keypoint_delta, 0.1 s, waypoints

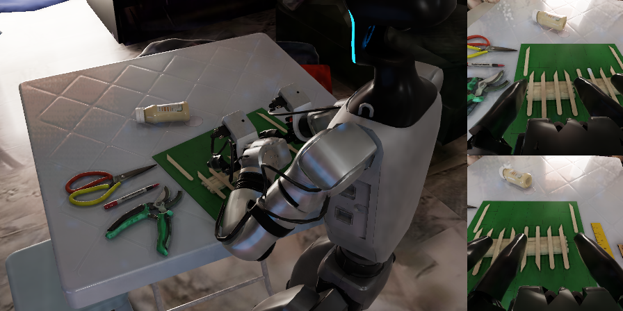R 95 676 885, -50 60 62, 79 3 61, 70. L -15 678 793, -50 60 63, 79 3 61, 70. Camera 746, 0 65 76, 100 0 0

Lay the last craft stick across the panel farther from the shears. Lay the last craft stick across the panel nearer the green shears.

R499495494495497500502497505 L497493496506497505498499500
